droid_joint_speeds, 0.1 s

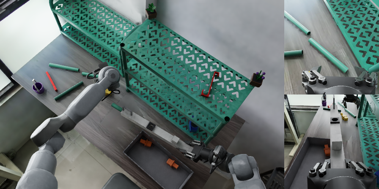R joints 8 48 -64 75 48 -2 -53, 497 10 157, -9 78 -62, 99 11 0, 34. L joints 28 -53 -10 -63 -95 20 -74, 585 548 80, 26 48 -84, 91 -40 5, 89. Camera 155 -40 1320, 34 27 -90, 62 -79 0

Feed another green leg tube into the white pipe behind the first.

[0.00, 0.00, 0.00, 0.00, 0.00, 0.00, 0.00, 1.00, -0.12, -0.06, 0.01, 0.17, 0.00, 0.01, -0.03, 0.00]
